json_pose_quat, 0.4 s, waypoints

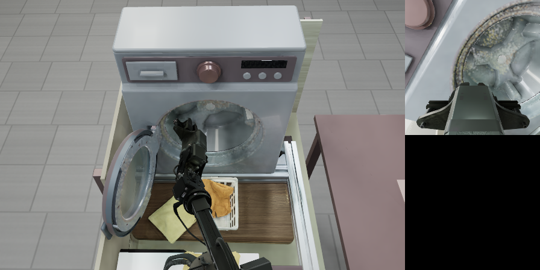R 285 60 312, 97 6 -22, -14 -58 -80, 13. Camera -199 -7 927, 60 5 -80, 5 -100 -2
{"arm": {"position": [0.285, 0.060, 0.312], "rotation": [0.308, -0.701, 0.341, -0.545], "gripper": 0.013}}

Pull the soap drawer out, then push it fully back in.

{"arm": {"position": [0.278, 0.080, 0.380], "rotation": [0.408, -0.606, 0.422, -0.537], "gripper": 0.021}}
